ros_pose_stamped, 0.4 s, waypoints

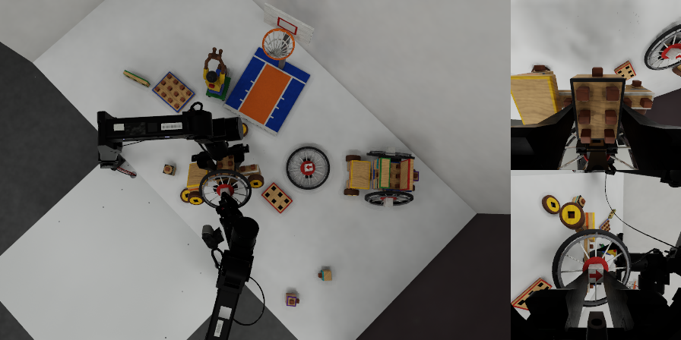R 205 -101 241, 34 74 -59, 24 53 81, 24. L 265 -35 175, -19 -49 -85, 79 -59 16, 63. Camera 244 -179 1233, 8 7 -99, 71 -70 0
right_pose: {position: {x: 0.2046, y: -0.1007, z: 0.2406}, orientation: {x: 0.189, y: 0.870, z: 0.445, w: 0.098}}
right_gripper: {position: 0.0240}
left_pose: {position: {x: 0.2654, y: -0.0353, z: 0.1754}, orientation: {x: 0.869, y: 0.412, z: -0.200, w: 0.189}}
left_gripper: {position: 0.0631}

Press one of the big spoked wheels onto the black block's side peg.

right_pose: {position: {x: 0.2081, y: -0.0999, z: 0.2357}, orientation: {x: 0.192, y: 0.872, z: 0.440, w: 0.100}}
right_gripper: {position: 0.0000}
left_pose: {position: {x: 0.2651, y: -0.0355, z: 0.1754}, orientation: {x: 0.869, y: 0.412, z: -0.199, w: 0.190}}
left_gripper: {position: 0.0222}
